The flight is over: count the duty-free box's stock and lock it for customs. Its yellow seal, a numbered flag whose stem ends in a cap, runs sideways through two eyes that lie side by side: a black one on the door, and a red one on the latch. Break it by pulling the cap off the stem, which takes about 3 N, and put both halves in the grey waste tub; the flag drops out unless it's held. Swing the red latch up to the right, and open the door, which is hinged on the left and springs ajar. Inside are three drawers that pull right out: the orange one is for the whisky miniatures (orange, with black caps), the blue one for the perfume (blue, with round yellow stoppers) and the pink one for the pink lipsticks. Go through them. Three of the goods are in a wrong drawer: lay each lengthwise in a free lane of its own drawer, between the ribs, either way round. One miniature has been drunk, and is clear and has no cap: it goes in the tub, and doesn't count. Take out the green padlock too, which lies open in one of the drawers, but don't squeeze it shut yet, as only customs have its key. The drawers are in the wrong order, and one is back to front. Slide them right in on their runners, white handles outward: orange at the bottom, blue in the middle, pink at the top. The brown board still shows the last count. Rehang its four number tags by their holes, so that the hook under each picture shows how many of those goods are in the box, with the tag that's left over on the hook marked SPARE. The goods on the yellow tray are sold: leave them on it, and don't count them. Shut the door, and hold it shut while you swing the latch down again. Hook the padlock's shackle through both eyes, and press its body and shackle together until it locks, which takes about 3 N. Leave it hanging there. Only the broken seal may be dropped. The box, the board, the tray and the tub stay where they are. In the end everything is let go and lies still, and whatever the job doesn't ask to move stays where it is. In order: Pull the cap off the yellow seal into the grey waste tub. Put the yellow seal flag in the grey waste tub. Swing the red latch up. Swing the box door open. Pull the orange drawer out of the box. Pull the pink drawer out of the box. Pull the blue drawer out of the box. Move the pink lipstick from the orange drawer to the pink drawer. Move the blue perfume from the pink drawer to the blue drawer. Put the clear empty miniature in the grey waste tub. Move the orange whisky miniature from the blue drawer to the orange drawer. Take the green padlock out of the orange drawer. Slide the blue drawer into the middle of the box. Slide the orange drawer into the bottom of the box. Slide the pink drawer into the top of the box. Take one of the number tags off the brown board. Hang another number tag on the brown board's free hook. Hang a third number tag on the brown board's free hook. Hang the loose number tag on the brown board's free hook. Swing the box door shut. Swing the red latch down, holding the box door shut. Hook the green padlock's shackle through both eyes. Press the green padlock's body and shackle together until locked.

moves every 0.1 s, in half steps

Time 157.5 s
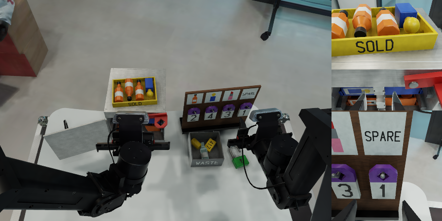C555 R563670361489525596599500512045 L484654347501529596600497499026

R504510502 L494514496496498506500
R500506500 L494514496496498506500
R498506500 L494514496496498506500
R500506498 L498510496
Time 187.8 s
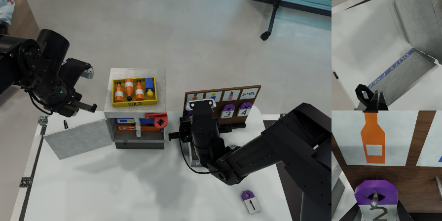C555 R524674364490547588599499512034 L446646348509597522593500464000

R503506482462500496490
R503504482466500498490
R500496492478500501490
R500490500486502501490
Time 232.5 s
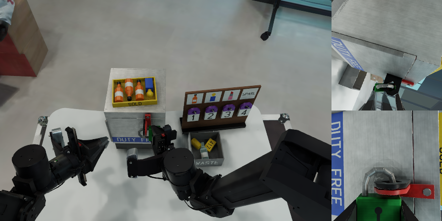C555 R495660343458529586503406534042 L466658336565526571500406534006

R502496500498518544490
R500500496495518550490
R500502496495520550490
R498502494495518550490
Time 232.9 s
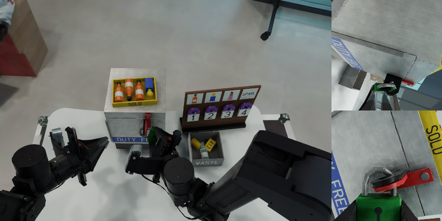C555 R495661342463519591536413533042 L466658336565526571500406534006

R498504494493520550490
R496502494493520552490
R496504496493520552490
R496506496495520550490
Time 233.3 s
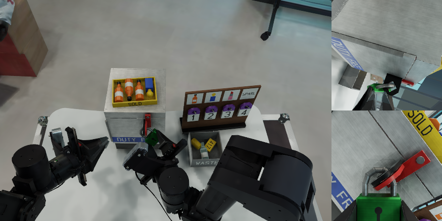C555 R495663341471513595565430529042 L466658336565526571500406534006

R494506494495522548490
R492506492493520548490
R490506493494514540490
R486508493494510532490
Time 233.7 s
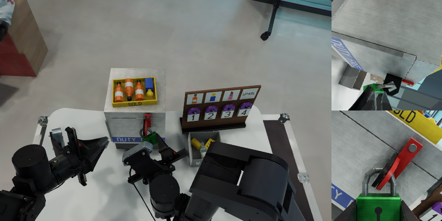C555 R493664340479509597583449523042 L466658336565526571500406534006

R490506495497504520490
R494504496498502508490
R500502498498500502519
R498502498498500500519
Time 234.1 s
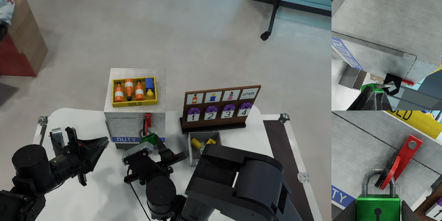C555 R492664340481508598587456521050 L466658336565526571500406534006

R498502498500498500516
R498502498
hold
R498504498
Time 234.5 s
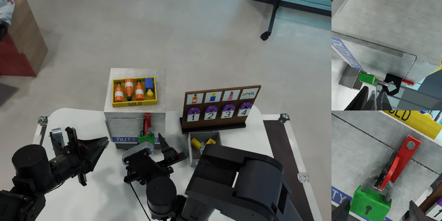C555 R492664340481508598588457521060 L466658336565526571500406534006

R498504498
hold
hold
hold
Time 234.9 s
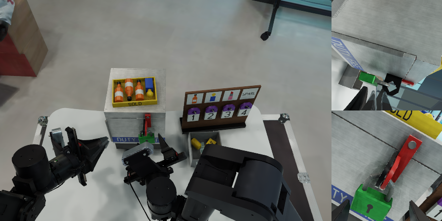C555 R492664340480508598587456521060 L466658336565526571500406534006

hold
R505498484498502498500 L500500500500500500540
R512496469498504498500 L500500500500500500540
R518490457496504498500 L500500500500500500539
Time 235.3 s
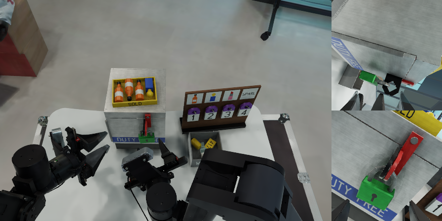C555 R493664335480510597586454523060 L466658336565526571500406534046

R523486453494504498500 L500500500500500500520
R526478459488504497500 L500500500500500500508
R528474465484502497500
R529472476484502499500
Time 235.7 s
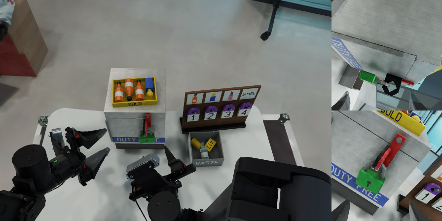C555 R496660328480516597585455525060 L466658336565526571500406534059

R527474477484502501500
R519476485490504503500
R511478489494502506500
R508488496
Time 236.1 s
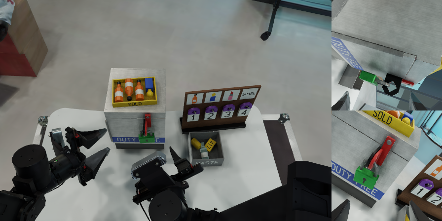C555 R499654325479522595586458529060 L466658336565526571500406534059

R506494500
R504500500
hold
hold
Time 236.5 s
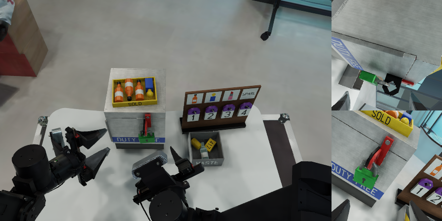C555 R500654325479523595586459529060 L466658336565526571500406534059

hold
hold
hold
hold
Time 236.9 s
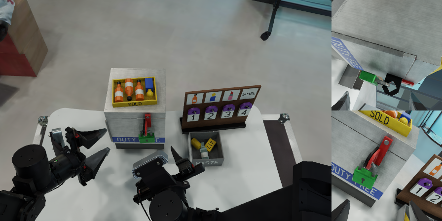C555 R500654325480523595587459528060 L466658336565526571500406534059

hold
hold
hold
hold
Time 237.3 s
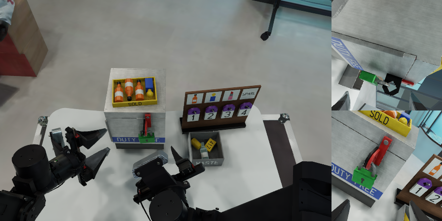C555 R500654325480523595587459528060 L466658336565526571500406534059

hold
hold
hold
hold
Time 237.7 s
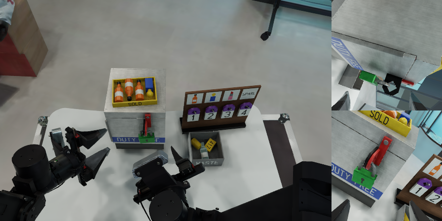C555 R500654325480522595587459528060 L466658336565526571500406534059

hold
hold
hold
hold
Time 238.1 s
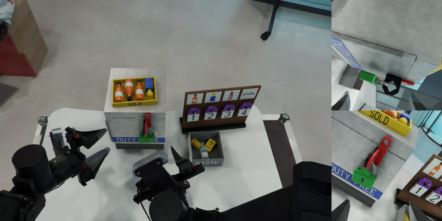C555 R500654325480522595587459528060 L466658336565526571500406534059

done
